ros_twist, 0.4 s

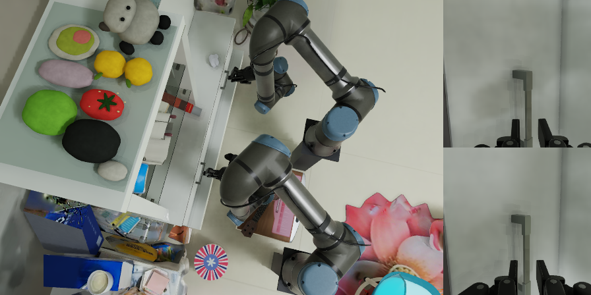R 459 -565 213, 71 0 -71, -71 0 -71, 22. L 459 -47 213, 70 0 -71, -71 0 -70, 22. Camera 331 201 1658, 6 -26 -96, -97 -23 0

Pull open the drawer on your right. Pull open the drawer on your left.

right_twist: {linear: {x: 0.037, y: 0.003, z: -0.043}, angular: {x: 0.00, y: 0.00, z: 0.00}}
right_gripper: {position: 0.022}
left_twist: {linear: {x: 0.036, y: -0.002, z: -0.043}, angular: {x: 0.01, y: 0.00, z: 0.00}}
left_gripper: {position: 0.022}
